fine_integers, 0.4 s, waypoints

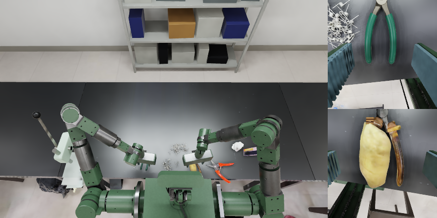R 234 -115 63, 0 1 -100, 21 -98 -1, 86. L 232 188 56, 0 0 -100, -13 -99 0, 59. Camera -89 38 1206, 52 3 -85, 2 -100 -2
23381,-11481,6266,-31166,-3374,-88,8596,23211,18820,5630,-31349,2011,-58,5890

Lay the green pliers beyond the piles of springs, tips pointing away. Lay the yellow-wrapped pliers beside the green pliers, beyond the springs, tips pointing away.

23321,-11520,2327,-31195,-3473,-16,8593,22593,19077,1980,-31308,2640,-72,5341
